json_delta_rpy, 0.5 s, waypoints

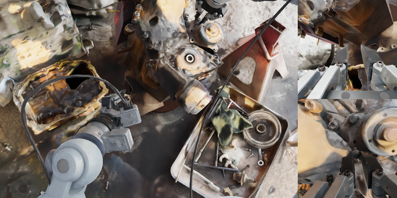R 630 -338 400, 22 14 -96, -78 -57 -26, 13. L 470 -52 396, 65 -49 -58, -68 -2 -74, 19. Camera 104 6 1195, 38 -13 -92, -33 -94 0

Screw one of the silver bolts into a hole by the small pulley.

{"right": {"position": {"x": 3.3, "y": 1.3, "z": -5.0}, "rotation": {"roll": -0.1, "pitch": -0.1, "yaw": 0.0}, "grip": 0.00}, "left": {"position": {"x": -3.0, "y": 11.7, "z": -5.8}, "rotation": {"roll": 3.1, "pitch": -0.2, "yaw": -1.9}}}
